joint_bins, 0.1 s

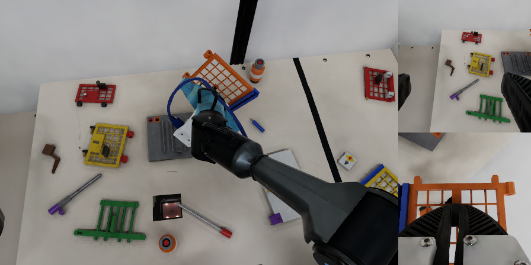R joints 36 112 -78 -61 41 -52, 483 -98 109, 75 -16 -65, 55 69 47, 8. L joints -1 42 -69 -2 70 0, 207 282 340, 79 -4 -61, -2 -100 4, 97. Camera 119 -21 686, 41 -5 -91, -13 -99 0

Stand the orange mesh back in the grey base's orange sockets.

132 129 129 123 128 121 0 128 128 128 128 128 128 254
